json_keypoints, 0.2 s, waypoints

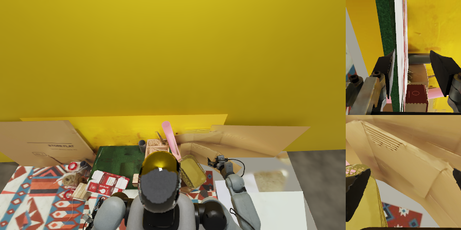R 421 -324 174, 79 23 -57, 28 -96 0, 92. L 107 484 20, 100 -5 -3, 3 -4 100, 40. Camera -101 -47 1322, 62 4 -79, 6 -100 0
{"right": {"points": [325.9, -350.9, 242.0, 405.1, -269.8, 173.5, 436.1, -377.7, 173.6]}, "left": {"points": [-12.3, 490.6, 23.6, 108.2, 482.9, 50.5, 106.7, 485.5, -9.8]}}

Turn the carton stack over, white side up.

{"left": {"points": [-12.8, 488.4, 14.0, 107.3, 482.7, 42.8, 106.9, 483.6, -16.8]}}
